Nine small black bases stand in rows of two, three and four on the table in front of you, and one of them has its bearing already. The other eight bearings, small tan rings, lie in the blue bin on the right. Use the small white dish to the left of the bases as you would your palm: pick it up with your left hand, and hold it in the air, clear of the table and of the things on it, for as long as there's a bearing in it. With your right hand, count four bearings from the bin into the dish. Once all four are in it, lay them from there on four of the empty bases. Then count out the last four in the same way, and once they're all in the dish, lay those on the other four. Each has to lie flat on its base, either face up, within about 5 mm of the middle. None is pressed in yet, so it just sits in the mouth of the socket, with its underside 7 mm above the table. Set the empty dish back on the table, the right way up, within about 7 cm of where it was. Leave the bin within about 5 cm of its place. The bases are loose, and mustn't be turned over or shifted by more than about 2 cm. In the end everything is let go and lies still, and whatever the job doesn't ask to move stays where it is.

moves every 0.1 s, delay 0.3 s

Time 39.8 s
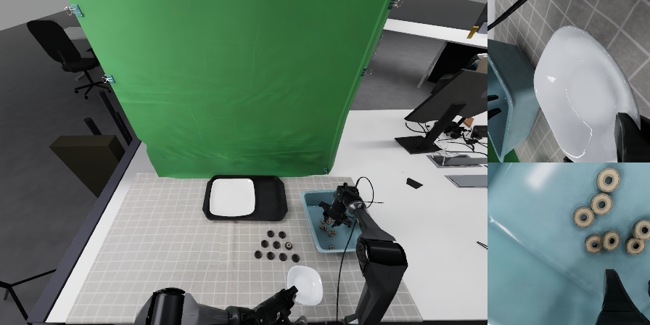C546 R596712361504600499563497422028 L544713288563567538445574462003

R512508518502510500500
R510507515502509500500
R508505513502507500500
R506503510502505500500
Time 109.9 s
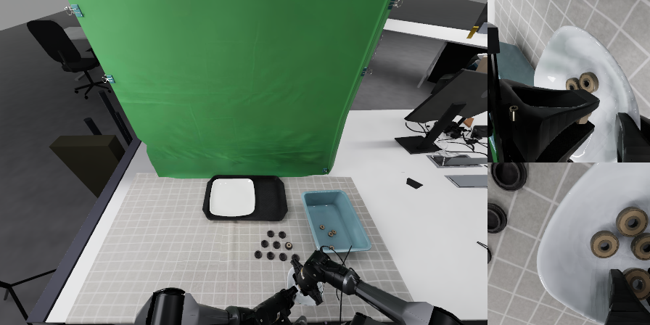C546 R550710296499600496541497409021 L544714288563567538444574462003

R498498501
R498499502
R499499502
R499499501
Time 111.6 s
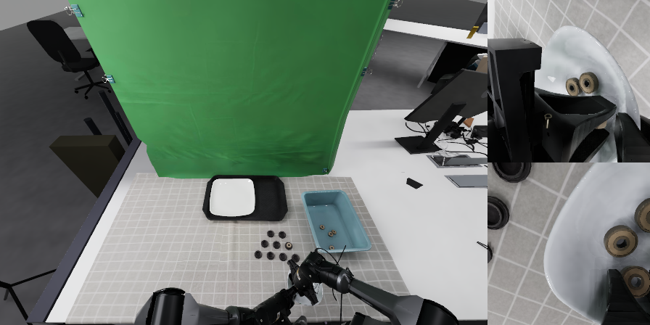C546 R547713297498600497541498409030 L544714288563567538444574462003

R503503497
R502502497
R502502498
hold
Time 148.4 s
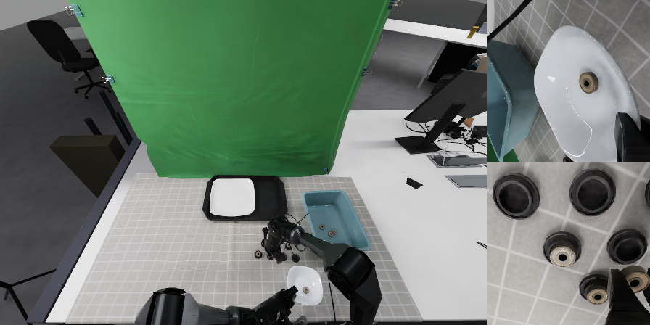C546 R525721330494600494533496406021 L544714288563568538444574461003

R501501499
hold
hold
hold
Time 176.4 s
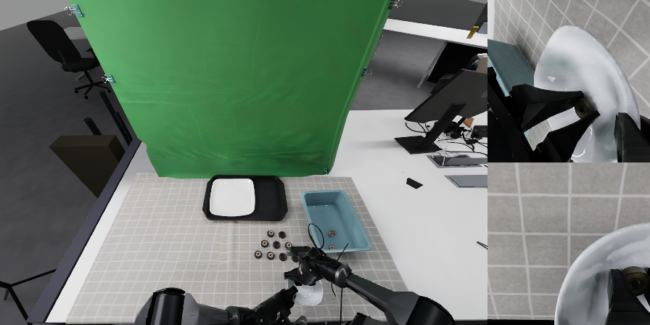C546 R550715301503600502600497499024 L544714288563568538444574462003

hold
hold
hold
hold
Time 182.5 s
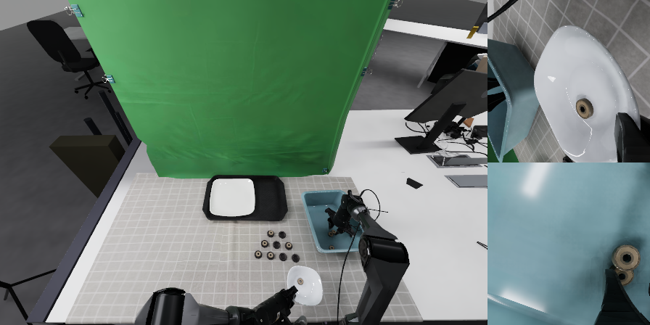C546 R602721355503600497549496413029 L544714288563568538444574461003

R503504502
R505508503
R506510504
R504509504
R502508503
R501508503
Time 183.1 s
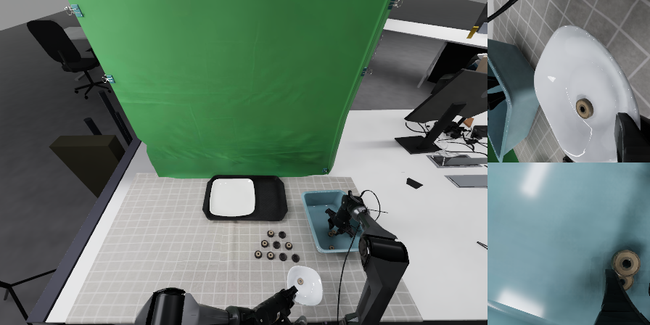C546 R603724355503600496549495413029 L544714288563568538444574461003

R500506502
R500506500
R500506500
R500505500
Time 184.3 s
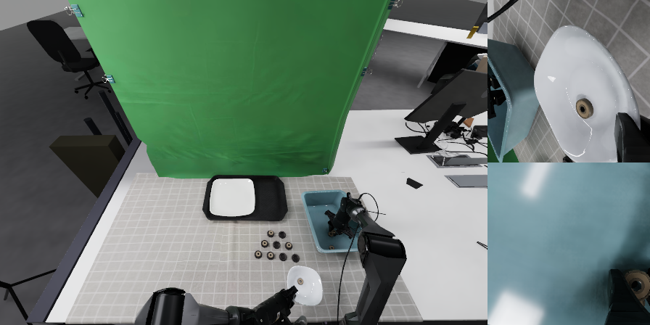C546 R604728356503600497549496413021 L544714288563568538444574461003

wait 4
R500493500
R500486500
R497475496500494500490
R495463494500489500490
R487454487501485500490
R481451480502483500490
R473453470501482500490
R466457462500481500490
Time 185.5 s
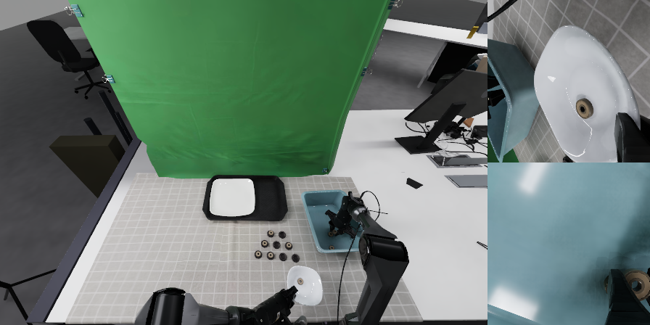C546 R603721353503600496556495417021 L544714288563568538444574461003

R466465461500483500490
R468471463502485500490
R472476466503488500490
R472481467503488500490
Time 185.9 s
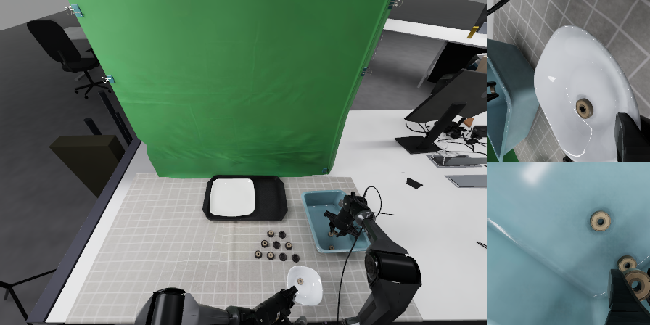C546 R594707343503600499571497429021 L544714288563568538444574461003

R471484466503488500490
R471486466503488500490
R471490465502488500490
R471494465501488500490
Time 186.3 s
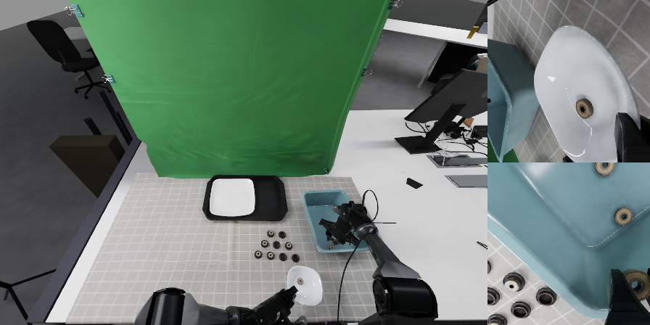C546 R585701332503600503579499439021 L544714288563568538444574461003

R472497465500489500490
R472501465498489499490
R473503464497489499490
R474505465497490499490
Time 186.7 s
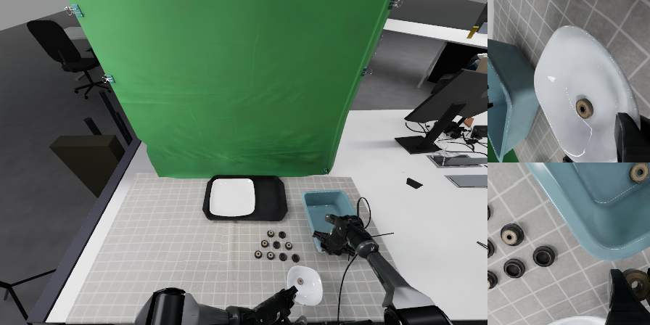C546 R575699321502600505587501451021 L544714288563568538444574461003

R475507465497490499490
R475508466498489499490
R477508468499490499490
R485505479500493499490
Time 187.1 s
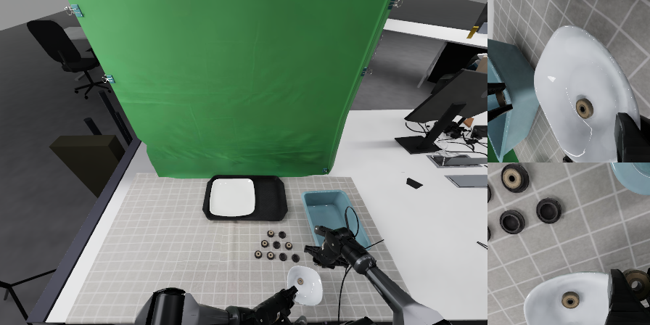C546 R566702310502600501593499463021 L544714288563568538444574462003

R488504484501494499490
R488504487502493499490
R488504487502493500490
R490503489502494500490
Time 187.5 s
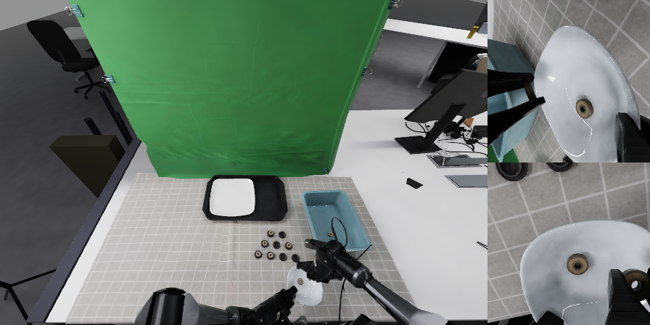C546 R560705301503600498596497472021 L544714288563568538444574462003

R492502491502495500490
R495501494502496500490
R498499498
R500498500
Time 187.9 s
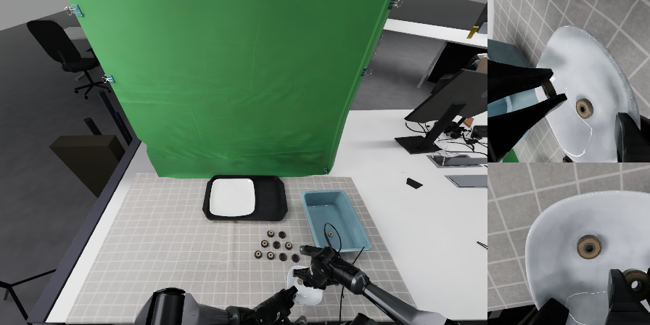C546 R556707296503600499598496479021 L544714288563568538444574462003

R499500501
R499503500
R498505499
R498506499
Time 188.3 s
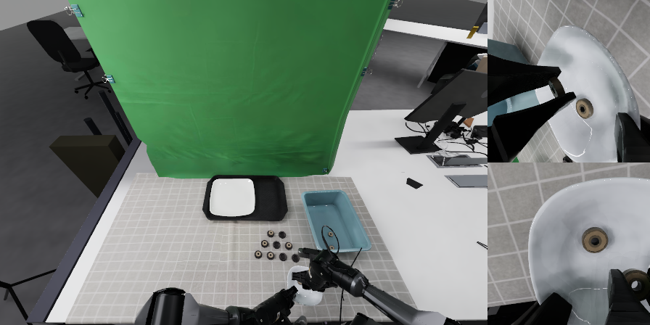C546 R555708296503600499598497481021 L544714288563568538444574462003

R498506499
R499503500
hold
hold
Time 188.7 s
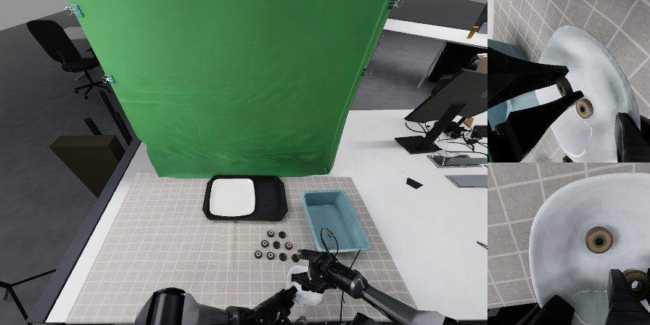C546 R554709295502600500598498481021 L544714288563568538444574462003

hold
R499505499
R497510497
R497513497
R498513499
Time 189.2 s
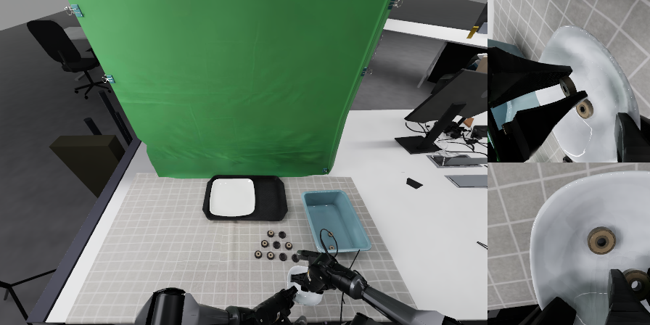C546 R554710295503600500598497481021 L544714288563568538444574462003

R499510500
R500507501
R500504500500500499514
R500502500500500499508
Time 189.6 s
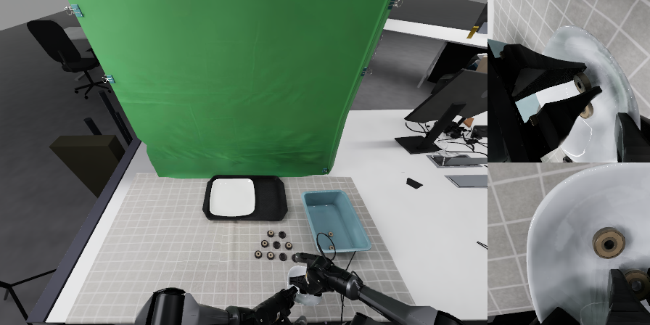C546 R554714294503600500598497481021 L544714288563568538444574462003

hold
hold
hold
hold
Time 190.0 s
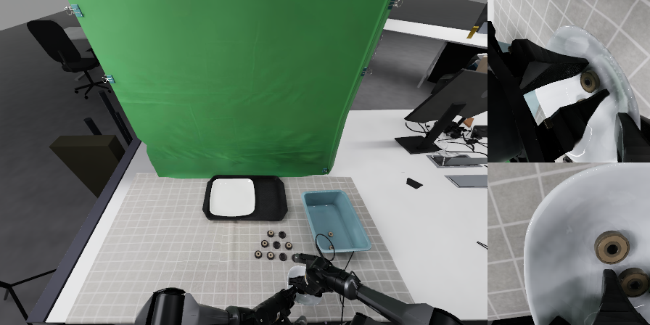C546 R553715294504600500598496481029 L544714288563568538444574462003

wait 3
R500493500
R500485500
R504475507
R509466514
R516469523
R522476529
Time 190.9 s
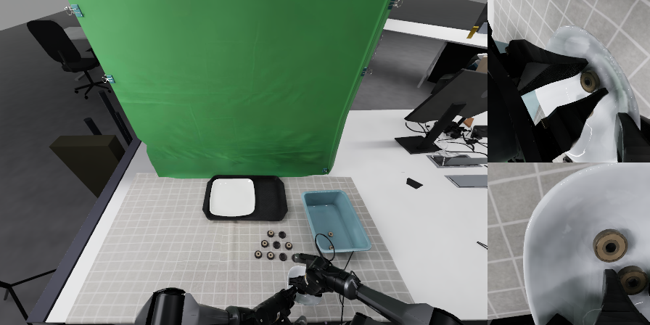C546 R554713294505600500598495481029 L544714288563568538444574462003

R522482529
R523486531
R524488532
R526489534
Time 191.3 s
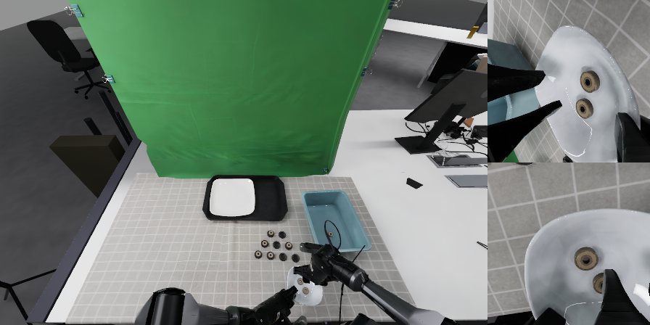C546 R559705303504600501598496480029 L544714288563568538444574462003

R518491524
R518491524501499501500
R520491528
R524490534502500502500
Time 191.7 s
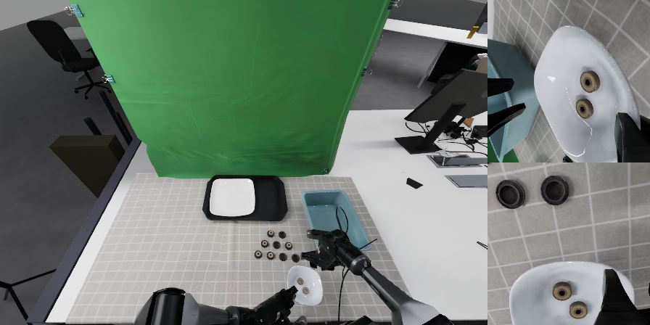C546 R567703313504600501598496481029 L544714288563568538444574462003

R517492524
R518493524
R520494528502499501500
R524494535
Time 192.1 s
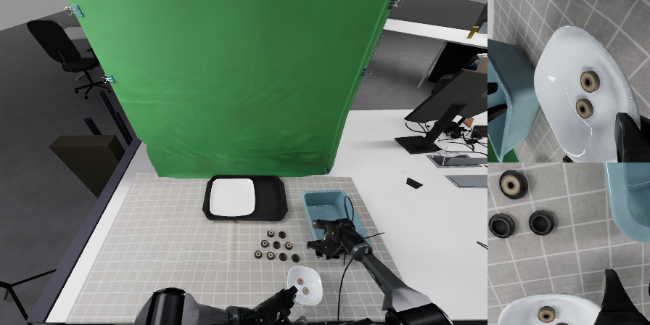C546 R574701322504600502598496481029 L544714288563568538444574462003

R517495525
R517500525
R520505528499500501500
R524508534
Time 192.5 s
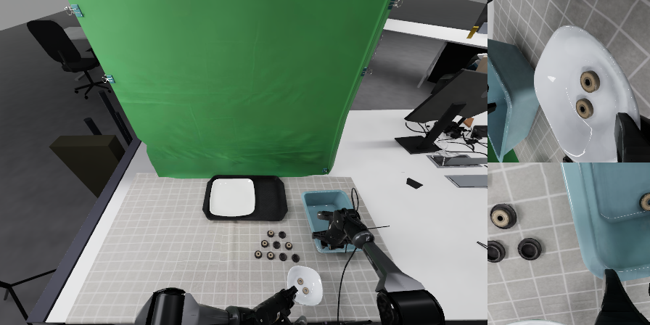C546 R581701331504600503598496481029 L544714288563568538444574462003

R517504525
R515509523500500502500
R516515524
R518520526
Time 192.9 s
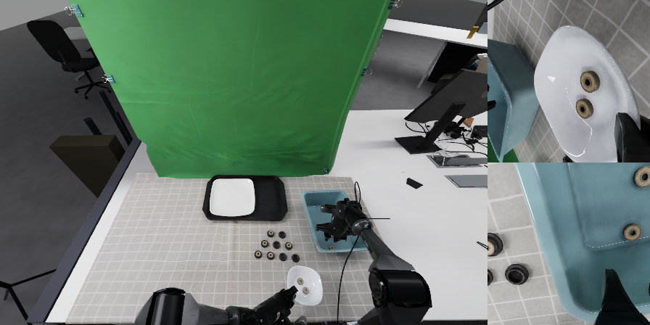C546 R587705339504600500598496481029 L544714288563568538444574462003

R514515522
R511513519
R509512517
R508512515
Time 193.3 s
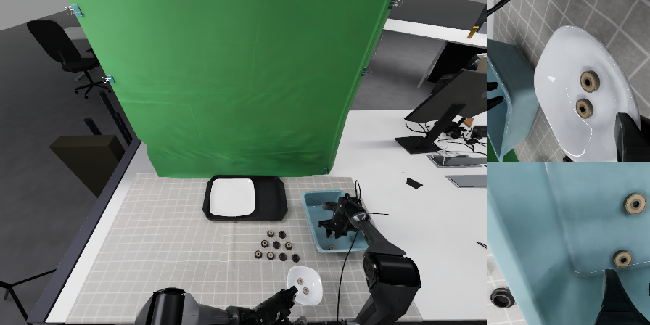C546 R592712345504600497598496482029 L544714288563568538444574462003

R507510514
R506507512
R505503511
R503499509
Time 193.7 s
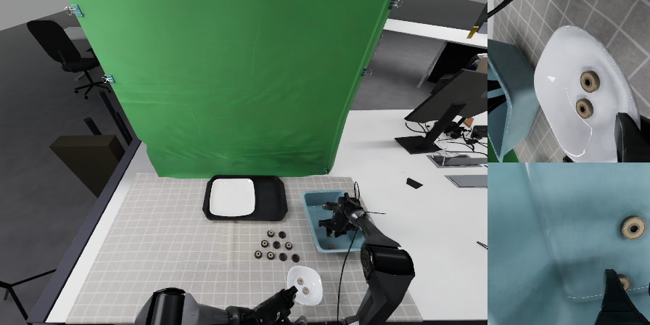C546 R594717348504600497598496482029 L544714288563568538444574462003

R502496507
R502495506
R502494506
R502494506
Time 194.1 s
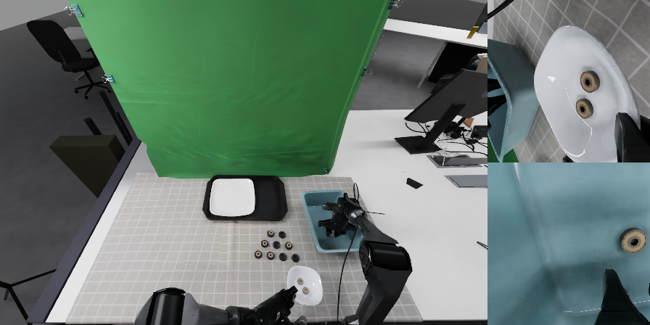C546 R595719349503600498598496482029 L544714288563568538444574462003

R501495505
R501500503
R502503503
R503506502
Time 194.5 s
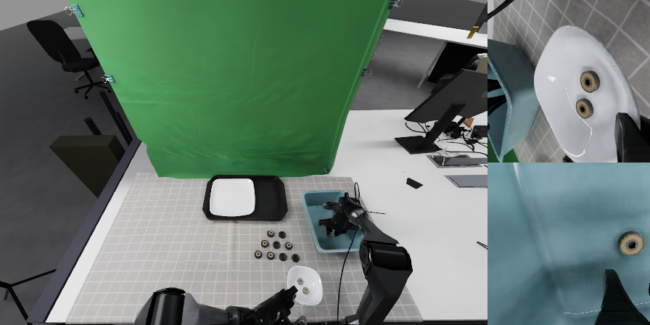C546 R595719350503600499598497481029 L544714288563568538444574462003

R504509501
R503509501
R502507499
R500505498
